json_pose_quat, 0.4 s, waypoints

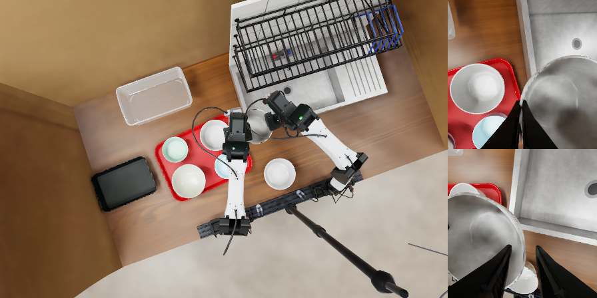R 371 -47 214, 18 17 -97, 7 -99 -16, 34. L 382 87 209, 36 -22 -90, -20 -97 16, 5. Camera 267 185 1306, 5 -1 -100, -34 -94 -1
{"right": {"position": [0.371, -0.047, 0.214], "rotation": [0.081, -0.992, -0.029, -0.094], "gripper": 0.034}, "left": {"position": [0.382, 0.087, 0.209], "rotation": [0.097, 0.972, -0.085, 0.195], "gripper": 0.005}}

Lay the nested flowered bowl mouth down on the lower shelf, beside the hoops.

{"right": {"rotation": [0.080, -0.992, -0.028, -0.093], "gripper": 0.000}, "left": {"gripper": 0.000}}
